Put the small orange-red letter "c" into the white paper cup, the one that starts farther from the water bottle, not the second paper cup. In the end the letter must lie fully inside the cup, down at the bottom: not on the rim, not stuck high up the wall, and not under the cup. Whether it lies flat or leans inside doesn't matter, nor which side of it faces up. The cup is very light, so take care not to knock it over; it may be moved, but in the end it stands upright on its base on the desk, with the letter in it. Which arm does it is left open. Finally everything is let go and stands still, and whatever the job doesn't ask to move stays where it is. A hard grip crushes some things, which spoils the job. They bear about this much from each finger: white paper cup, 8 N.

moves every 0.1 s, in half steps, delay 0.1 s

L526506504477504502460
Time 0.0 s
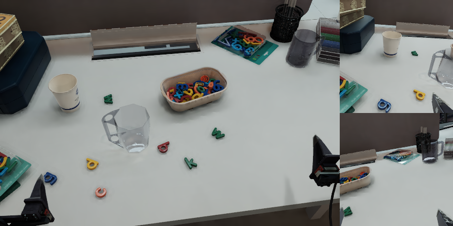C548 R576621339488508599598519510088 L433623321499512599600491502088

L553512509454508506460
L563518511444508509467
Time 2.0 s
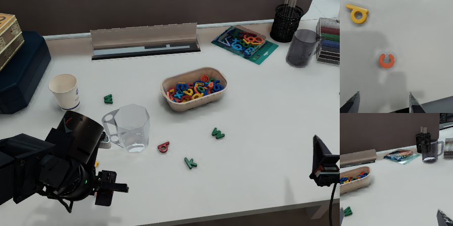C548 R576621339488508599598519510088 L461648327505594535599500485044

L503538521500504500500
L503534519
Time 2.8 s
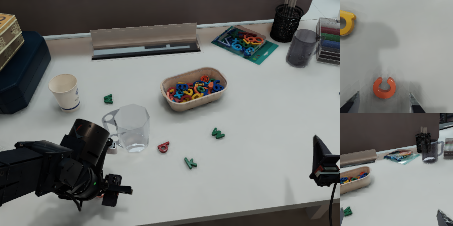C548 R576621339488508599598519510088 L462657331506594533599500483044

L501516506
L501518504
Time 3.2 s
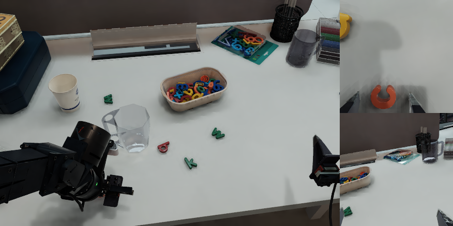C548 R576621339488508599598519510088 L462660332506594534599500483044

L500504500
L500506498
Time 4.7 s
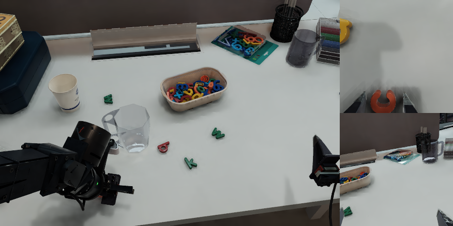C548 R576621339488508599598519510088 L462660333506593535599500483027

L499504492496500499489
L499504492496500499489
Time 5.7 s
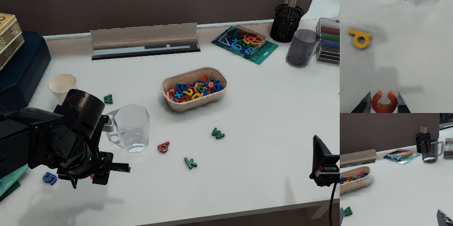C548 R576621339488508599598519510088 L461641336506594533599499485022

L452424589502492502490
L443460606502492502490
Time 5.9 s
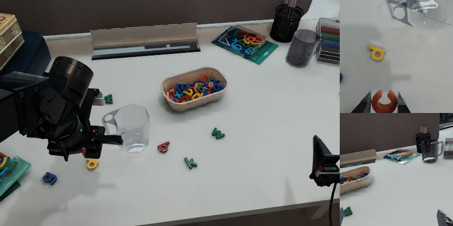C548 R576621339488508599598519510088 L456631346504594533600499490022

L444476614504492503490
L443488620504494501490
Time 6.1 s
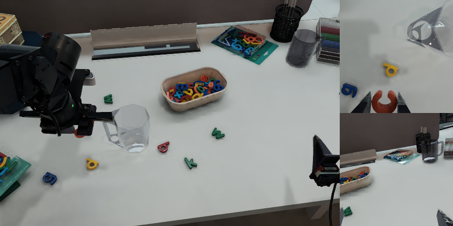C548 R576621339488508599598519510088 L451630357503594533600499493022

L443488620506494501490
L443492620506494501490
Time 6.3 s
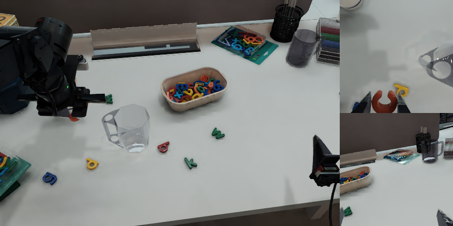C548 R576621339488508599598519510088 L447630365503594533600499495022

L443496618506494501490
L450502605504494501490
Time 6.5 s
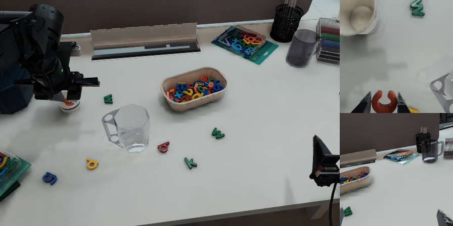C548 R576621339488508599598519510088 L442631377502594534600499498022

L454502592504494503490
L466500569504496503490
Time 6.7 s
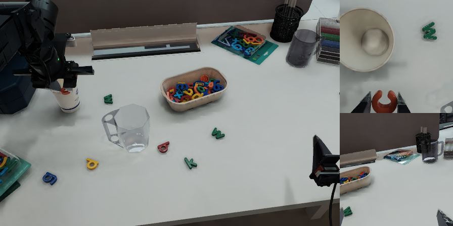C548 R576621339488508599598519510088 L437633387501594535600499500022

L475500553504496503490
L479496537
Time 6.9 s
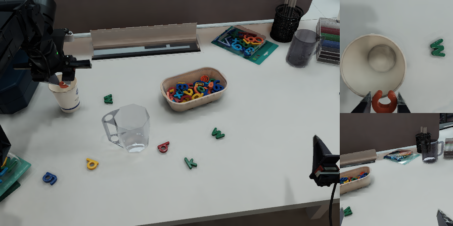C548 R576621339488508599598519510088 L434635394500594535600499501022

L485494528
L489488514
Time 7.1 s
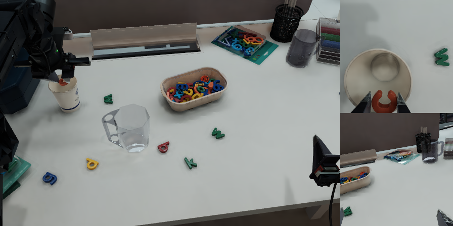C548 R576621339488508599598519510088 L432636398500594535600499502022

L493486507
L497482504
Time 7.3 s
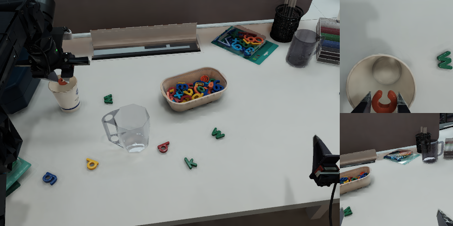C548 R576621339488508599598519510088 L432636398500594534600499502022

L497482506
L495482505
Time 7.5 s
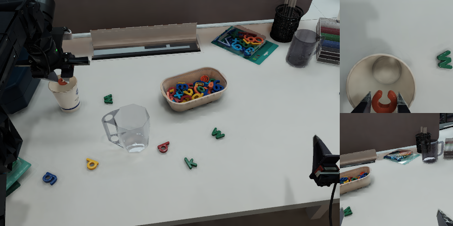C548 R576621339488508599598519510088 L432636398500594534600499502022

L497482506
L497486504
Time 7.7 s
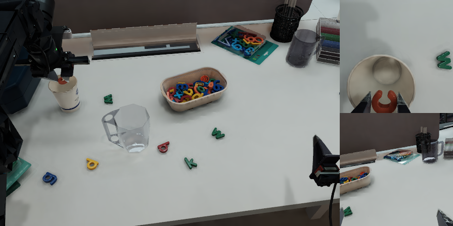C548 R576621339488508599598519510088 L432636398500594535600499502022

L498490502
L498494500
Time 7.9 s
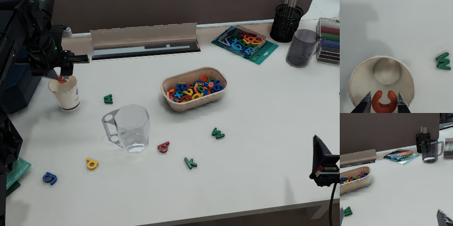C548 R576621339488508599598519510088 L432635398500594535600499502022

L498494502
L497490504
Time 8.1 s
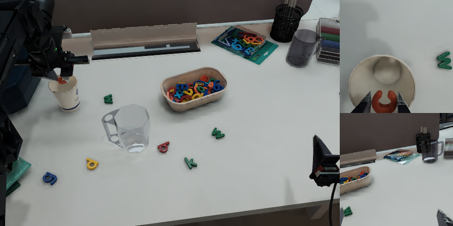C548 R576621339488508599598519510088 L432636398500594535600500502022

L500492502
hold
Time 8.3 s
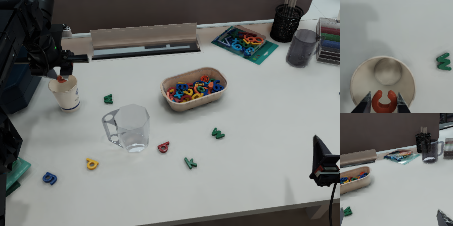C548 R576621339488508599598519510088 L432635398499593536600500502022

hold
hold
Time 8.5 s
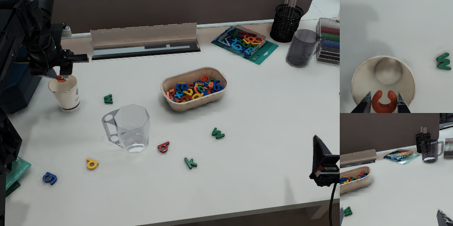C548 R576621339488508599598519510088 L432634398499593536600500502022

hold
L495522503498498500490
L493538505496498499490
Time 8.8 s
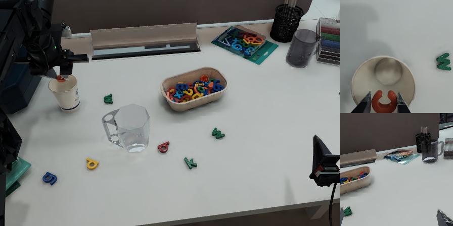C548 R576621339488508599598519510088 L432635398499593536600500502022

L493534503
L496534510496500499490
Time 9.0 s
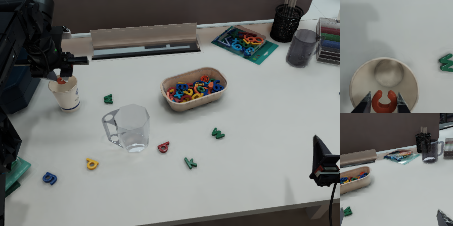C548 R576621339488508599598519510088 L431638399499594535600500503022

L500534512
L502534511494500499490
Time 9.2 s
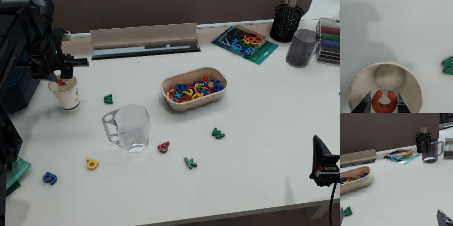C548 R576621339488508599598519510088 L431639400499594535600500503022

L501530506492500499490
L502522500494500499490
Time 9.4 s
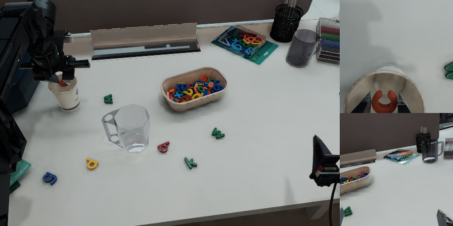C548 R576621339488508599598519510088 L431641402499594535600500503022

L503524496494500499490
L502522502
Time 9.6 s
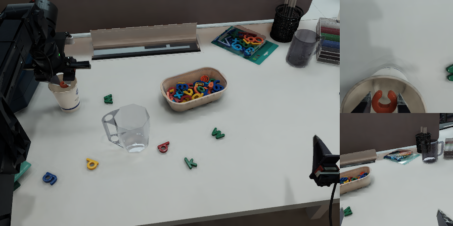C548 R576621339488508599598519510088 L431643401499594533600500503022

L501518508498500500490
L501524506
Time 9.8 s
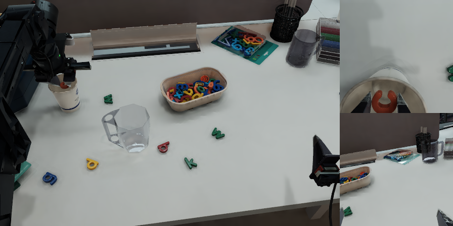C548 R576621339488508599598519510088 L431643402499594534600500503022

L503524496492500499490
L501516496494500499490
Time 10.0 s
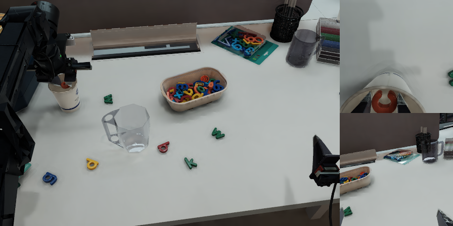C548 R576621339488508599598519510088 L431645403499594533600500503022

L501512496
L501512494
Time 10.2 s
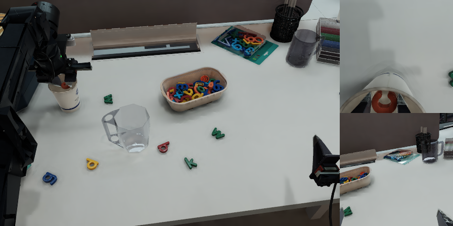C548 R576621339488508599598519510088 L431645403499594533600500503022

L501514494
L501512496
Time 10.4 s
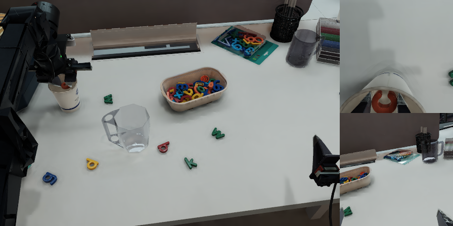C548 R576621339488508599598519510088 L431645403499595533600500503022

L502510498
L502504498
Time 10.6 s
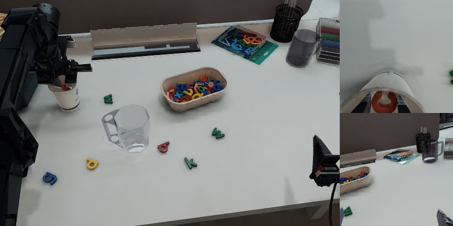C548 R576621339488508599598519510088 L431646403499595532600500503022

hold
hold
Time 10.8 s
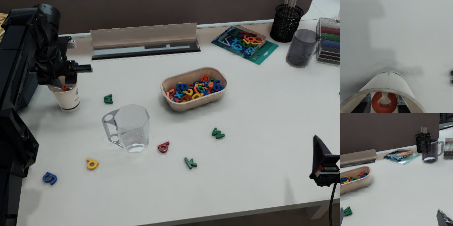C548 R576621339488508599598519510088 L431646402499595532600500503022

hold
hold
L500496498502500500514
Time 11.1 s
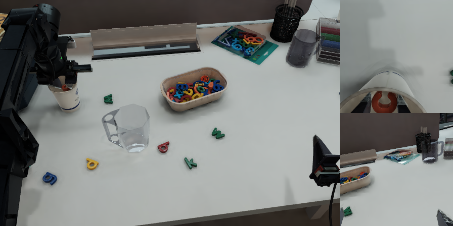C548 R576621339488508599598519510088 L431646402499595532600500503022

L501492496
L500470486506500501500
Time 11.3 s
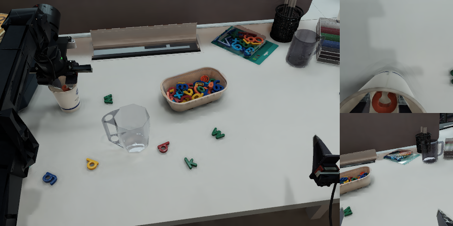C548 R576621339488508599598519510088 L431646402499595532600500503027

L500450474508500499494
L501420482518500501493
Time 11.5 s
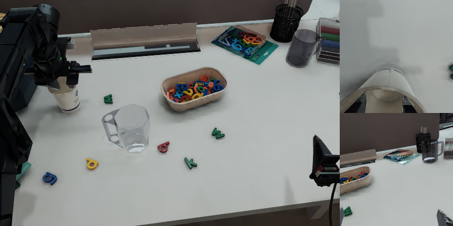C548 R576621339488508599598519510088 L431645400500595531600500503031

L501402494526500500495
L501402484526500500500
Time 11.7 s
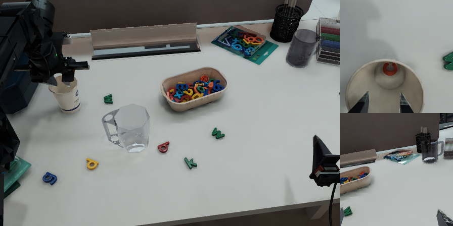C548 R576621339488508599598519510088 L431638398499594535600500503027

L501406470526500500500
L499438480518500501500
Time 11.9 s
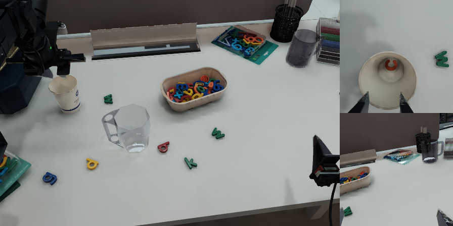C548 R576621339488508599598519510088 L431629395499591542600499503026

L500468498512500502500
L499494504
